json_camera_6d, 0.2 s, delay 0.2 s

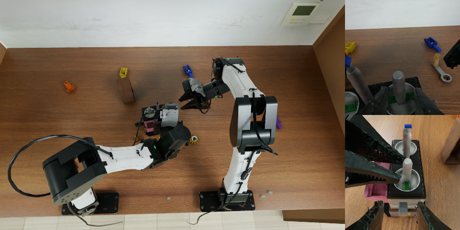R 40 -44 808, -85 37 38, -20 -89 42, 33. L -19 -17 811, -3 -76 65, 100 2 7, 27. Camera 878, 2 -43 -90
{"right": {"position": [0.040, -0.044, 0.808], "rotation": [-0.490, -0.277, -0.827, -0.199, -0.888, 0.416], "gripper": 0.033}, "left": {"position": [-0.019, -0.017, 0.811], "rotation": [0.061, -0.655, -0.753, 0.998, 0.016, 0.066], "gripper": 0.027}}

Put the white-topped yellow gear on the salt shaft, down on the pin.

{"right": {"position": [0.063, -0.007, 0.805], "rotation": [-0.704, -0.242, -0.668, -0.112, -0.891, 0.440], "gripper": 0.046}, "left": {"position": [-0.045, 0.003, 0.751], "rotation": [-0.003, -0.728, -0.686, 0.999, -0.039, 0.037], "gripper": 0.028}}
